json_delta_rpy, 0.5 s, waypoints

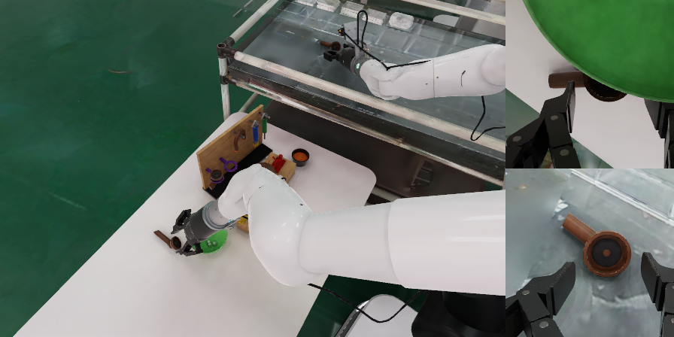R 620 -538 221, 69 -63 -36, -63 -76 12, 51. L 573 315 38, 48 28 -83, -83 45 -33, 51. Camera 135 486 928, 40 -46 -79, -75 -66 0

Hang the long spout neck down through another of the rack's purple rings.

{"right": {"position": {"x": 18.4, "y": -19.5, "z": -12.1}, "rotation": {"roll": -0.4, "pitch": 0.2, "yaw": 0.4}, "grip": 0.54}, "left": {"position": {"x": 4.1, "y": -1.1, "z": -13.5}, "rotation": {"roll": -0.3, "pitch": 0.2, "yaw": -0.2}, "grip": 0.54}}
